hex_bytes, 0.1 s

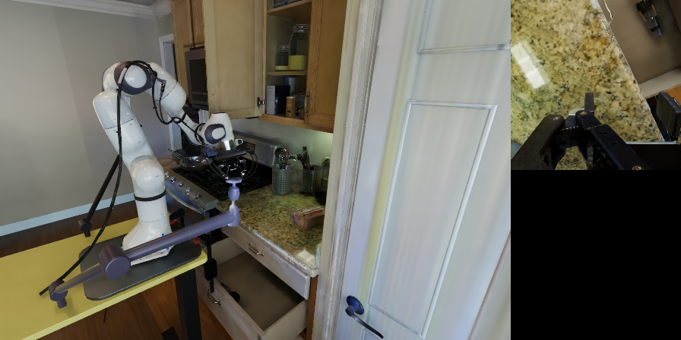R -98 491 1207, 20 98 0, -96 20 -17, 63. Camera 725, 0 34 94, 100 0 0

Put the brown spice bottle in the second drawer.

76772C6EF82777090C4B5
